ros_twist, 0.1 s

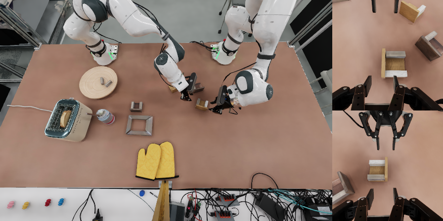R 433 183 134, 19 52 -83, 95 -30 3, 44. L 485 329 96, -17 -46 -87, -95 33 1, 48. Camera 828 28 931, -35 -1 -94, 0 100 -1

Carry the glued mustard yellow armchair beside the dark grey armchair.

right_twist: {linear: {x: 0.009, y: 0.038, z: -0.052}, angular: {x: 0.00, y: 0.00, z: 0.00}}
right_gripper: {position: 0.044}
left_twist: {linear: {x: 0.001, y: 0.003, z: -0.003}, angular: {x: 0.00, y: 0.00, z: 0.00}}
left_gripper: {position: 0.048}
